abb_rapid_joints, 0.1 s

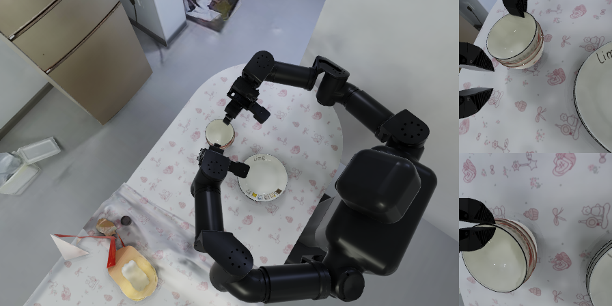R joints -74 -24 59 -54 42 -63 66, 567 -98 94, 19 25 -95, 0 97 26, 4. L joints 61 147 53 -94 -4 -16 -42, 532 73 142, 31 -24 -92, -17 94 -30, 24. Camera 285 313 1278, 16 -24 -96, -84 -55 0
T_ROB_R: MoveAbsJ [-73.6,-23.5,58.6,-54.4,41.8,-63.4,66.3], vmax, fine, tool0;
T_ROB_R: g_MoveTo 3.5;
T_ROB_L: MoveAbsJ [60.8,147.5,52.6,-94.2,-4.0,-15.7,-42.3], vmax, fine, tool0;
T_ROB_L: g_MoveTo 24.0;

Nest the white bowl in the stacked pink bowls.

T_ROB_R: MoveAbsJ [-73.4,-23.3,58.8,-54.1,42.0,-63.4,66.2], vmax, fine, tool0;
T_ROB_R: g_MoveTo 16.3;
T_ROB_L: MoveAbsJ [61.3,148.2,52.8,-93.8,-3.9,-15.2,-42.2], vmax, fine, tool0;
T_ROB_L: g_MoveTo 29.9;
